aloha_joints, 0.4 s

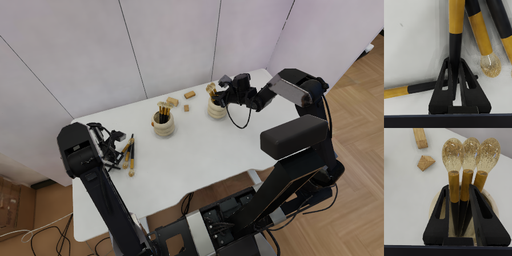R joints 17 133 -60 -42 10 -9, 507 -151 127, 77 41 -50, 49 -87 5, 27. L joints 9 140 -83 27 -8 57, 406 376 16, 10 -10 -99, -74 -67 -1, 12. Camera -44 193 802, 51 -21 -83, -37 -93 0
[0.158, 2.451, -1.441, 0.474, -0.133, 0.986, 0.12, 0.294, 2.329, -1.044, -0.731, 0.177, -0.149, 0.28]

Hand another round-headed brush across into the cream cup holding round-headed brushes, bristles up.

[0.152, 2.426, -1.460, 0.518, -0.132, 0.981, 0.00, 0.289, 2.280, -1.011, -0.713, 0.190, -0.153, 0.28]
